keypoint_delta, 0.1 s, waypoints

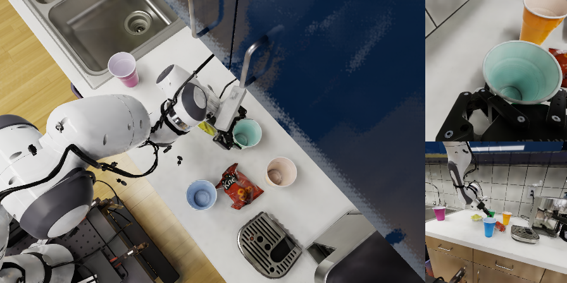R 103 960 277, 67 68 -31, -41 -1 -91, 80. Camera 1029, 0 96 26, 100 0 0

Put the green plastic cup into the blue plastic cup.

R504440494498500497501501505
